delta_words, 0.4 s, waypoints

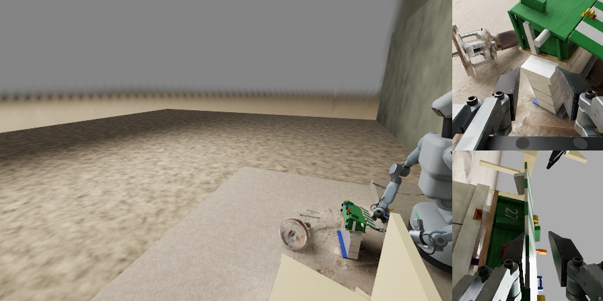R 1092 957 1487, -73 -17 -66, 33 -94 -12, 24. L 976 891 1253, -39 41 83, 92 24 31, 35. Camera 1219, 0 28 96, 100 0 0

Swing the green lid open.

R right 41 up 11 away 19 tipaway 0 close 1 L left 4 down 3 away 21 tipnear 12 ccw 1 tipleft 11 close 1
